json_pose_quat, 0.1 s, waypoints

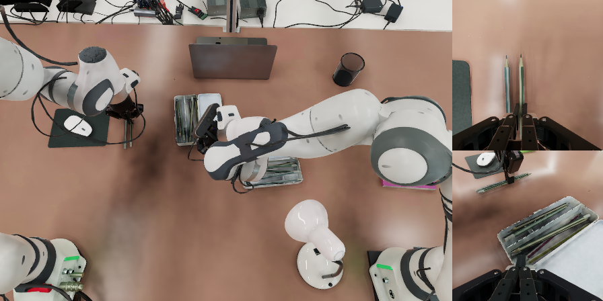R 422 116 36, 30 61 -74, 91 -43 1, 1. L 496 371 19, 0 0 -100, 13 -99 0, 6. Camera -23 14 965, 39 0 -92, 3 -100 1
{"right": {"position": [0.422, 0.116, 0.036], "rotation": [0.190, -0.785, -0.502, -0.310], "gripper": 0.001}, "left": {"position": [0.496, 0.371, 0.019], "rotation": [0.001, -0.998, -0.066, 0.000], "gripper": 0.006}}

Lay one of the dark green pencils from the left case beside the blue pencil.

{"right": {"position": [0.417, 0.111, 0.033], "rotation": [0.191, -0.786, -0.505, -0.299], "gripper": 0.000}, "left": {"position": [0.497, 0.363, 0.055], "rotation": [0.001, -0.998, -0.065, 0.000], "gripper": 0.018}}
